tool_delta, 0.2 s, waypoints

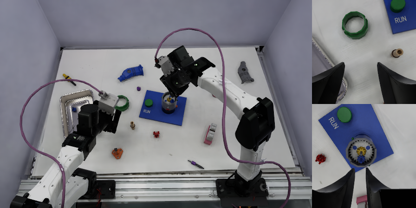R 75 804 516, -37 87 32, 66 1 75, 20. L -186 851 426, 30 52 80, 91 10 -40, 59. Camera 969, 0 87 50, 100 -1 0

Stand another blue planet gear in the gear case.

R500500500500500500501 L489468493505485495499
